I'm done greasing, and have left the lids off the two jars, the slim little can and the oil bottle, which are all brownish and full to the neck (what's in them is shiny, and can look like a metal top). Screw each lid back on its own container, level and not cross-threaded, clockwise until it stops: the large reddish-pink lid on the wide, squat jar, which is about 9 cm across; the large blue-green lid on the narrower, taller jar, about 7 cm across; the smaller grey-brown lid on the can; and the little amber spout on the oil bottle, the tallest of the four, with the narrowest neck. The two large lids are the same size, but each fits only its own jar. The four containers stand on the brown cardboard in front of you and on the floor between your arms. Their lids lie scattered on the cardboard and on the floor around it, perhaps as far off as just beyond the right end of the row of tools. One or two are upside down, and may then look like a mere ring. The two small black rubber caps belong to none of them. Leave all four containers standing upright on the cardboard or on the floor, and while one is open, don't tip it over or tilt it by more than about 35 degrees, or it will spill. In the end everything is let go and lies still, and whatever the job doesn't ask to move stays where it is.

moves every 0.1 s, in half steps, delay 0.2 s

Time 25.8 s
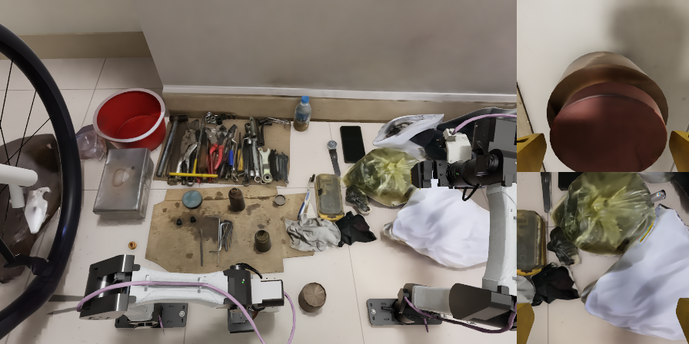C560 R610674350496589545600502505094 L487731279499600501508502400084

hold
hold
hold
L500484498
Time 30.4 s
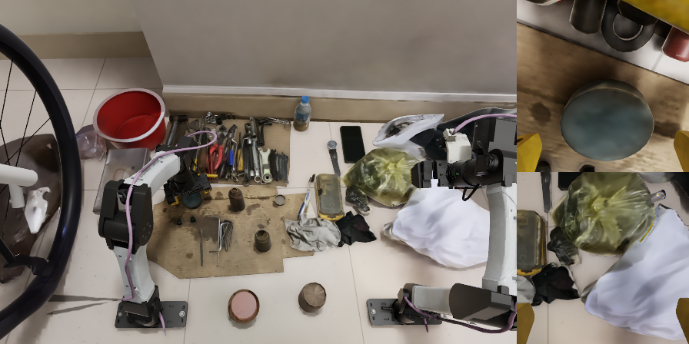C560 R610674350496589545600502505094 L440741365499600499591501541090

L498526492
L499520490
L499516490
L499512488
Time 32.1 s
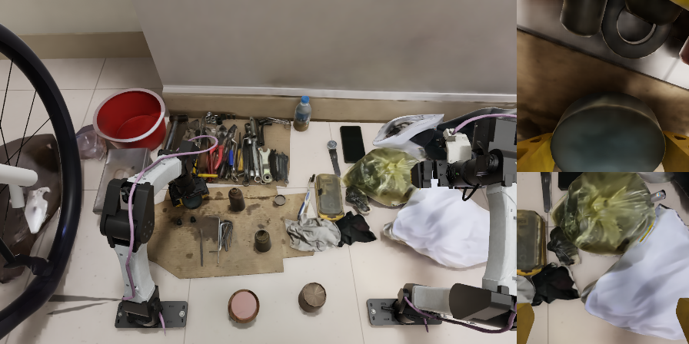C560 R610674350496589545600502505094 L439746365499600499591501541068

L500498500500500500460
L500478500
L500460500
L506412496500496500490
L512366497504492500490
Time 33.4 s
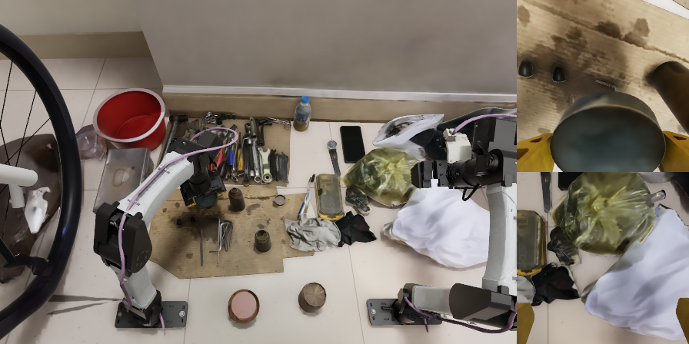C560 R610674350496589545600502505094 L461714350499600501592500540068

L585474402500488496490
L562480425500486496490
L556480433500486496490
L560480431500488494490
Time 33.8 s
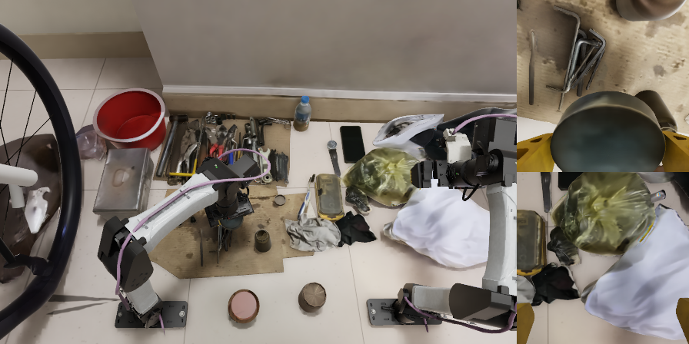C560 R610674350496589545600502505094 L480711333500600502593499538068

L587482411500490494490
L612482396500492492490
L628486389500488492490
L630494387498486492490
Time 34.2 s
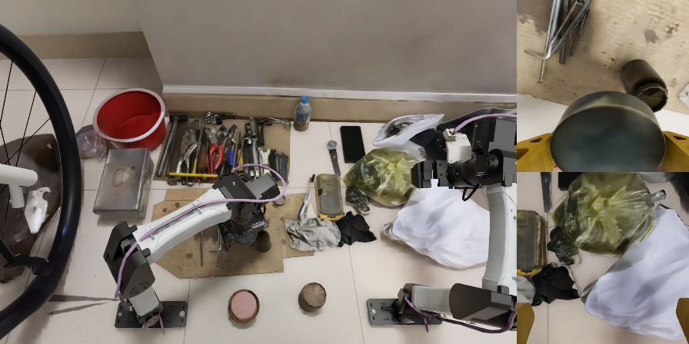C560 R610674350496589545600502505094 L491710321501600502592498539068

L626500387496482494490
L626502389496480494490
L626504389496480496490
L620510386494482496490
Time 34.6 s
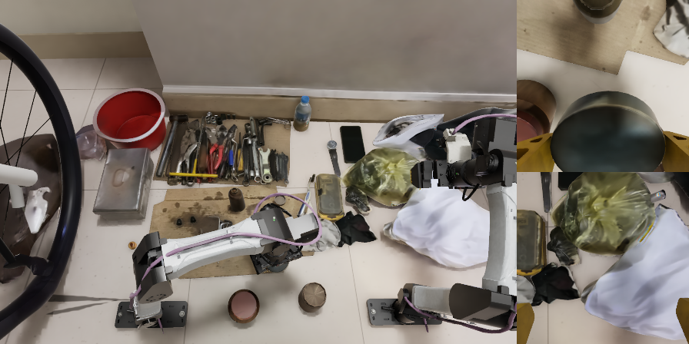C560 R610674350496589545600502505094 L513711303505600502592495539068

L602516397494484500490
L581518410494486502490
L551514437496488504490
L529508453496490504490
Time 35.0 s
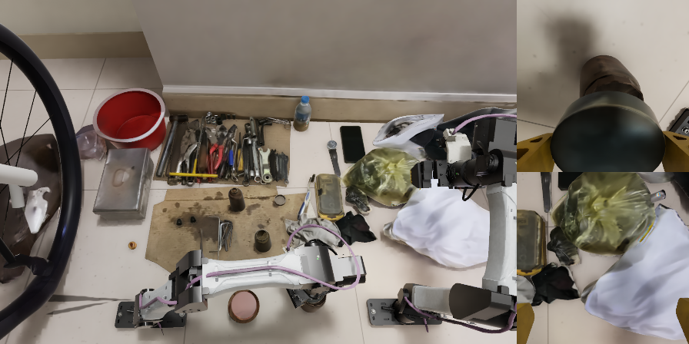C560 R610674350496589545600502505094 L536715285509600501590492543068

L503500474498492506490
L495492484498496504490
L491492487
L493492490
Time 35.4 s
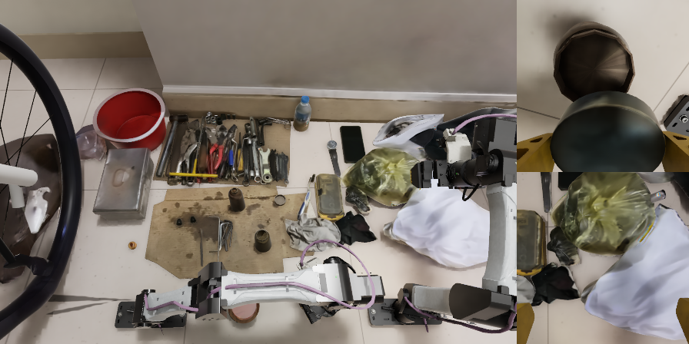C560 R610674350496589545600502505094 L542717279508600501588492546068

L493492490
L495492490
L496494492
L498494492
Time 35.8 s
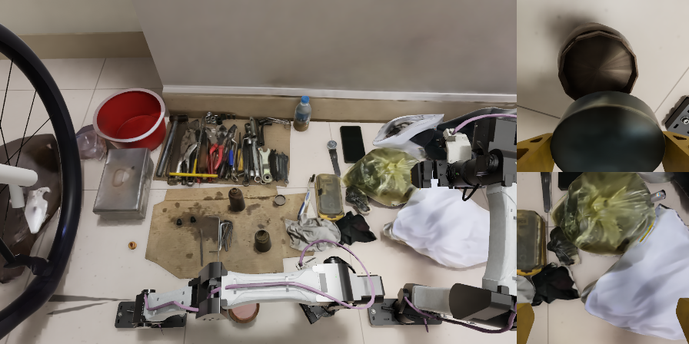C560 R610674350496589545600502505094 L542717279507600501588493547068

L498500494
L498500496
hold
hold
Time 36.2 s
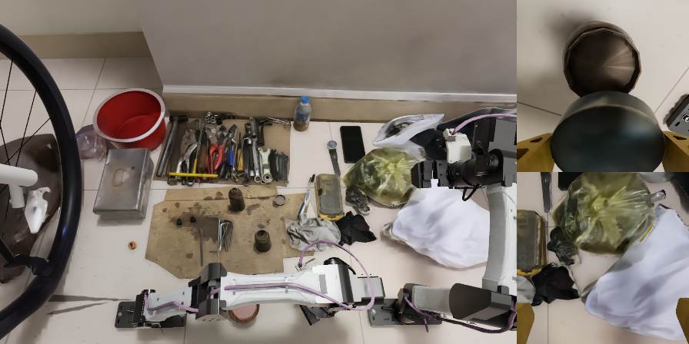C560 R610674350496589545600502505094 L541716278507600501588493547068

hold
L495502510500498502507
L489504521500498504500
L480514537499498510500
L471526553499500516500
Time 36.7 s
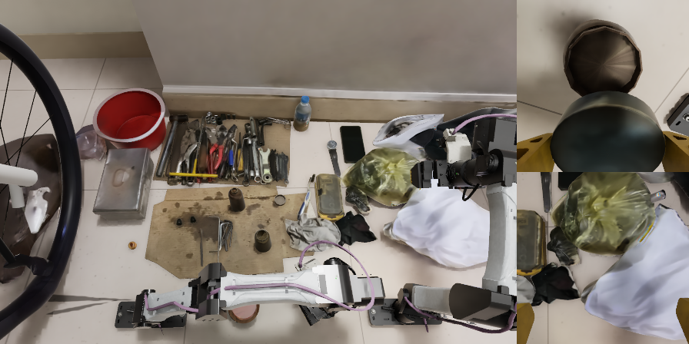C560 R610674350496589545600502505094 L541716278507600500588494547068

L473540549499500516500
L478554535499502514500
L487558515499504510500
L500548506500506502500
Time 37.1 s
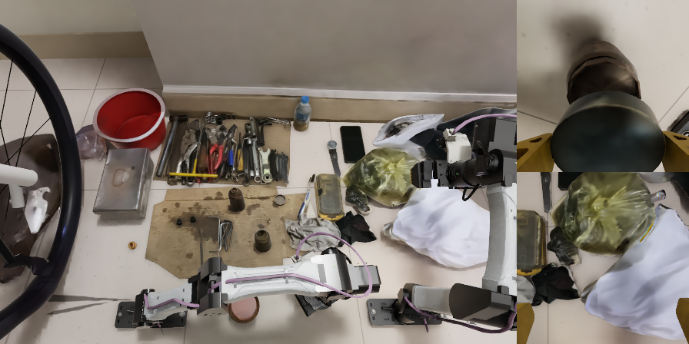C560 R610674350496589545600502505094 L539717283504600500587497549068

L510530505502506496500
L502528502
L500516502
L502518502
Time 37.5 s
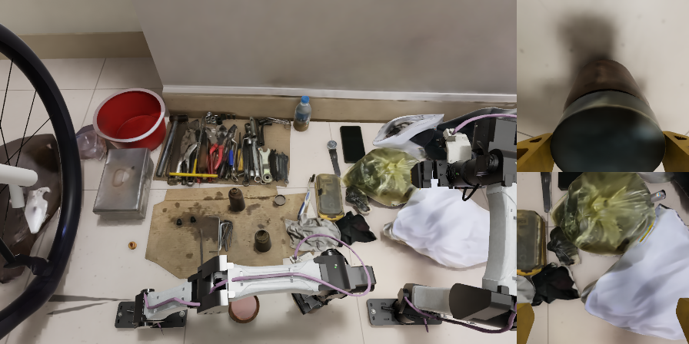C560 R610674350496589545600502505094 L537726285498600500587502549068

L502518502
L502518504
L502518504
L502518502
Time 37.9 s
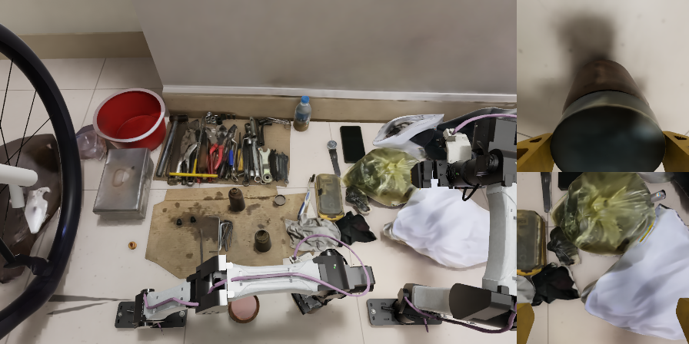C560 R610674350496589545600502505094 L537726285499600500587501549068

L502518502
L502518502
L502518502
L502518502
L502518502
L500516502
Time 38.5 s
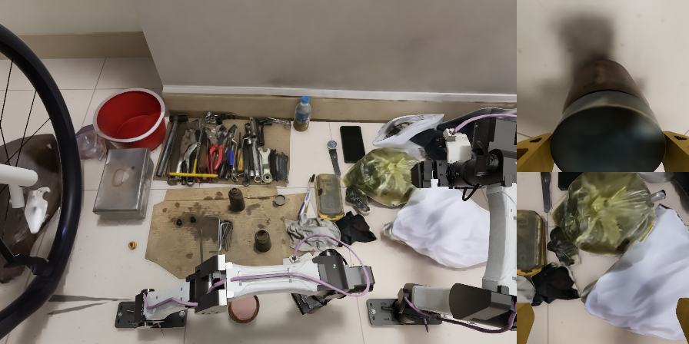C560 R610674350496589545600502505094 L537726285499600500588501548068

L502516502
L502518502
L500518502
L500498502
L500480502
L500478502500522502500
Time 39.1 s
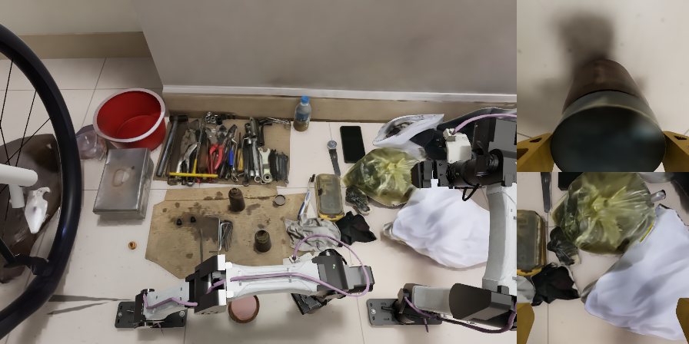C560 R610674350496589545600502505094 L537726285500600500588500548068

L498476502500540502500
L496480502500586502500
L496486502502622502500
L496494502502612502500
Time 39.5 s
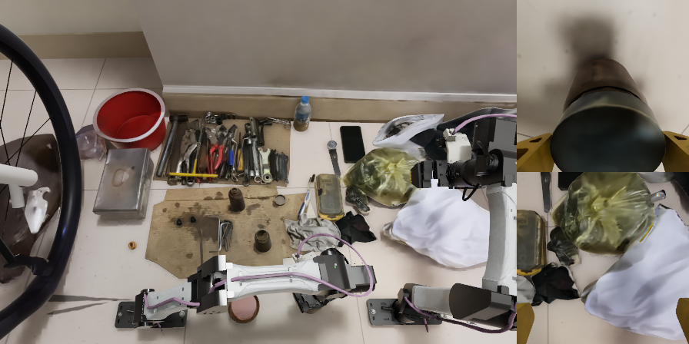C560 R610674350496589545600502505094 L537725285499600500593501537068

L494500502502588502500
L496510502500554502500
L496520502500532502500
L498520502500516500500
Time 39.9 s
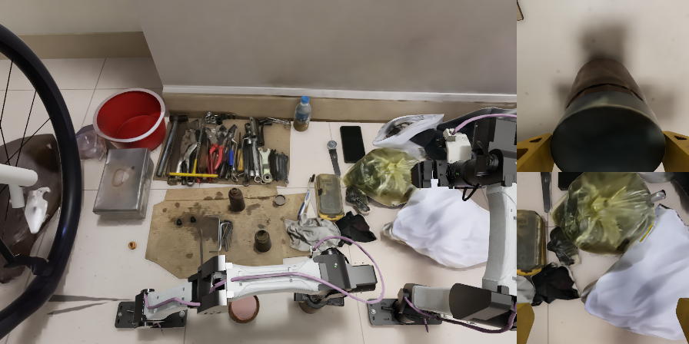C560 R610674350496589545600502505094 L537725285499600500599501490068

L500518504500508498500
L500516504
L500516504
L500516504
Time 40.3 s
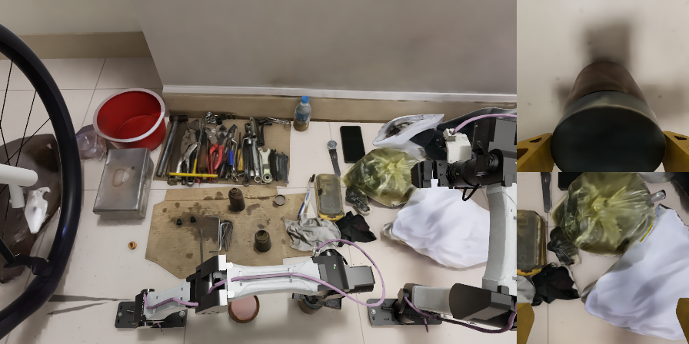C560 R610674350496589545600502505094 L537726285500600500598500481068

L500516504
L498516504
L498516504
L498516504
L498516504
L498516504
L498516504
L498516504
L498516504
L498516504
L498498504
L498480504
L500476504500522502500
L498474504502542502500
L496478504502586500500
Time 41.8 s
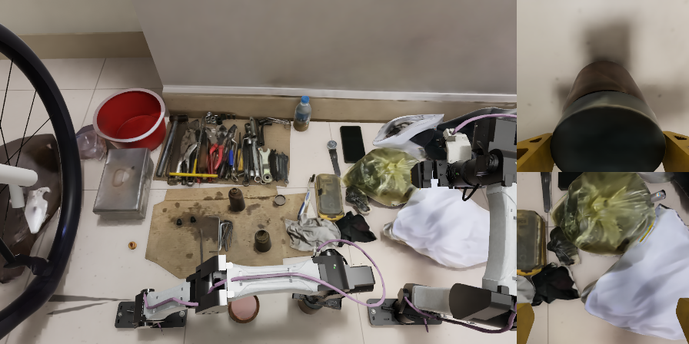C560 R610674350496589545600502505094 L537726285499600500598501479068

L496484506502622500500
L498492506502612500500
L498496506502588500500
L498506506502554500500
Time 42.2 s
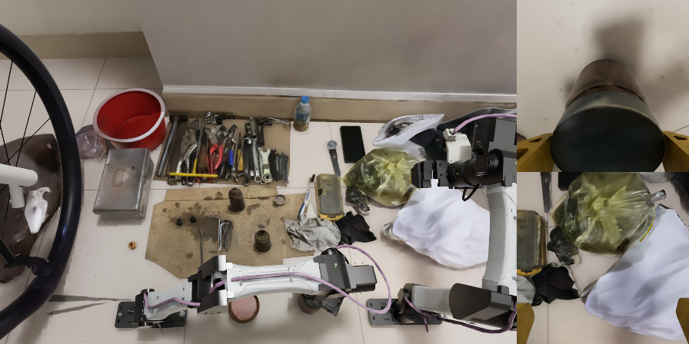C560 R610674350496589545600502505094 L537725285499600500583501444068

L500516504502530500500
L500520504502516500500
L504516506502508498500
L506504506502504496500
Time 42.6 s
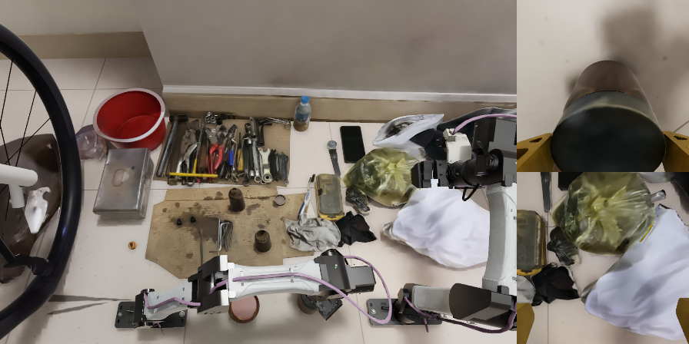C560 R610674350496589545600502505094 L536727285498600500564501423068

L504504506
L502504506
L502504506
L502504506
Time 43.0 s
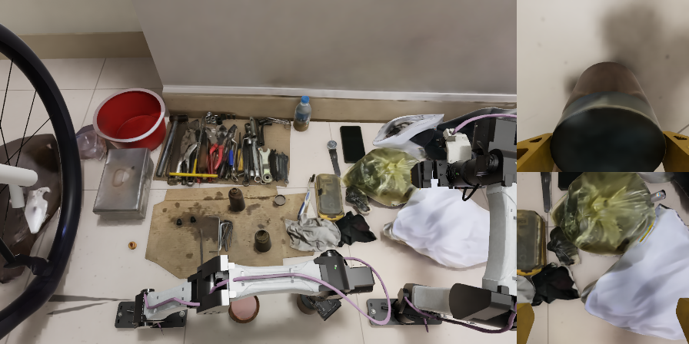C560 R610674350496589545600502505094 L536728285498600500562501422068

L502504506
L502504506
L502504504
L502504506
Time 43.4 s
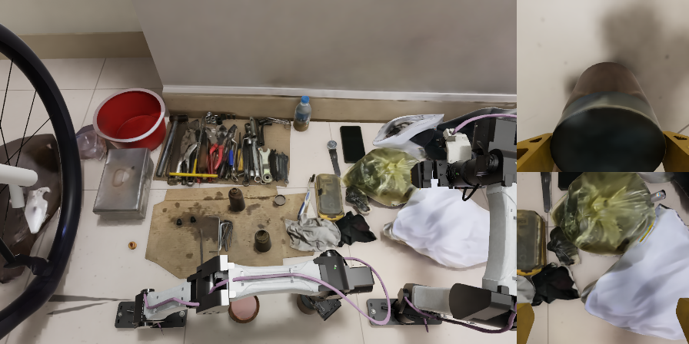C560 R610674350496589545600502505094 L536728285498600500562501421068

L502504506
L502504504
L502504506
L502504506
L500510504
L498516504500500504500
L498520504500506506500
L496524504500512508500
L498524504500554506500
L498524504500594506500
